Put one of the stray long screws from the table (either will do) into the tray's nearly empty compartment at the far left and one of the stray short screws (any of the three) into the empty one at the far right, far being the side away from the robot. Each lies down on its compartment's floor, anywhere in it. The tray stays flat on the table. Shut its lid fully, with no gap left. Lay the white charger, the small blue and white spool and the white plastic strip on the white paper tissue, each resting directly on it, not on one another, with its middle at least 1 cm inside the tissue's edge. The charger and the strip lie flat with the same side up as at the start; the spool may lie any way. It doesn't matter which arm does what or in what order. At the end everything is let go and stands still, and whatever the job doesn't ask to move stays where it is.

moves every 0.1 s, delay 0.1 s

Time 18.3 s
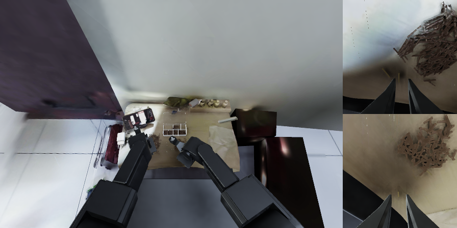C560 R521684291500600500564500577021e568609234 L473684297501600501593498535018e450610228

R500506499 L495510496
R500506500 L495511495
R500504500 L496508496
L497505496
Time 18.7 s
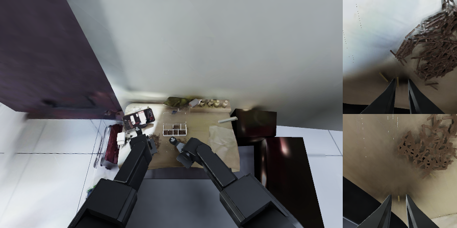C560 R521686291500600499565501576021e568609235 L473686297501600501594499534018e449610229

L497503498
L497503498
L497503498
L497504497
L498503497
L498503497
L498503497
L498503497
L498503497
L498503497
L498503497
R500501500 L498503497
R500503499 L498503497
R500502499 L498503497
R500502499 L498503497
R501502499 L498503497
R501502499 L498503497
R501502499 L498503497
R500502499 L498503497
R501502499 L498503497
R500502499 L498503497
R501502499 L498503497
R501502499 L498503497
R501502499 L498503497
R500502499 L498503497
R500502499 L498503497
R501502499500500500478 L498503497499499501481
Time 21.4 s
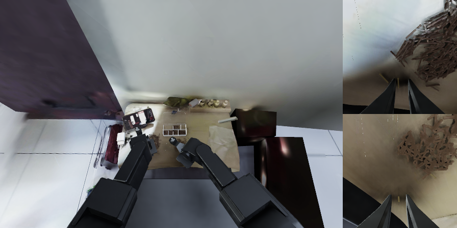C560 R521686291500600500564501577021e568609235 L472686297501600501594499534018e449610230

R500502499500500500478 L498503497499499501481
R501503497499500499491 L500500497500501500493
R502502497 L501500496
R502502497 L501500497
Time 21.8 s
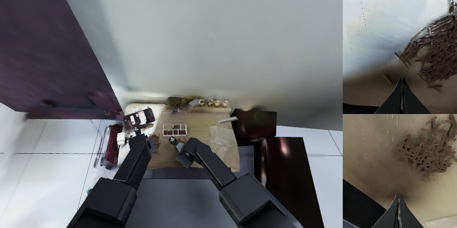C560 R520686292499600500564500577001e567609235 L471686297501600500594499535000e449610229

R502502497
R502502497
R502502498
R502502498
R502502498
R502487498 L500486499
R502473498 L500472499
R496467511503505504499 L506468513504504499500
R498470521504510506499 L515471525506507496500
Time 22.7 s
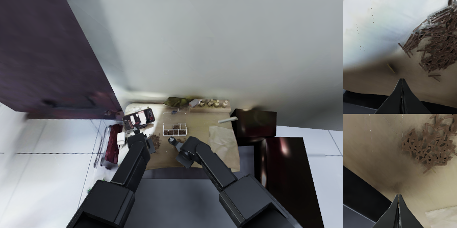C560 R520680291501600498565501576001e567609234 L472680296502600498594499534000e448610229

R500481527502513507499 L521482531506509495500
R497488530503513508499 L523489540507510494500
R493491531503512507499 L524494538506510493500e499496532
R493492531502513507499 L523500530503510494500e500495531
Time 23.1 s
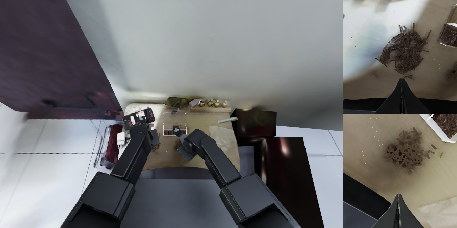C560 R521677298494600499575505565001e566609234 L479675307510599505597489522000e447609234

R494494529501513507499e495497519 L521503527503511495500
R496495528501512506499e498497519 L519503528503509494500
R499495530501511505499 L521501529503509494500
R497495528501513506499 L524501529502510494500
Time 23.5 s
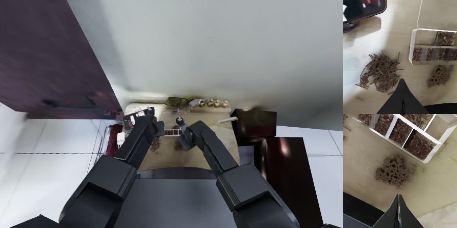C560 R520677307487599501585511551001e564608240 L487675318520598509598480506000e447607246

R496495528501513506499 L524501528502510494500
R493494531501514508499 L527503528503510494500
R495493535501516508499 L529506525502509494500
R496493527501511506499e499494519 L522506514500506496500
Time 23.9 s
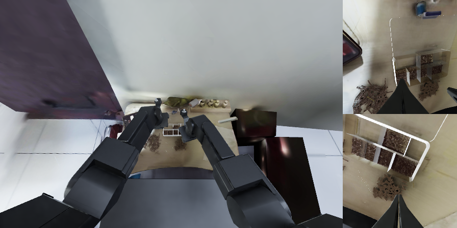C560 R519677317480598504592518534001e561607246 L494675331529595512595472491000e448603257

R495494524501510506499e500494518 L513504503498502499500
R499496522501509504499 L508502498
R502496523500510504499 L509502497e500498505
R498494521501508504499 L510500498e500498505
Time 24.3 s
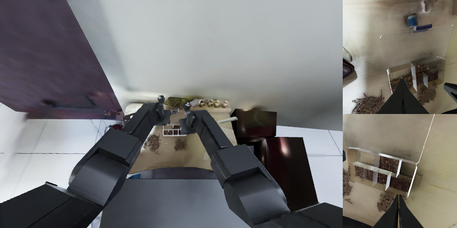C560 R518677324475596507595524520001e560605252 L496676334532594511595470489000e450600263

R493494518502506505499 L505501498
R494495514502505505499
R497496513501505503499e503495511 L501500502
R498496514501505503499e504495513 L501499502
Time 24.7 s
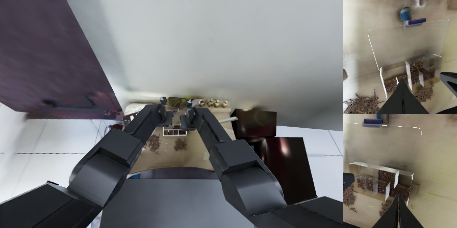C560 R517678329471595509595528512001e558604256 L498677332532594510594469488000e450600264

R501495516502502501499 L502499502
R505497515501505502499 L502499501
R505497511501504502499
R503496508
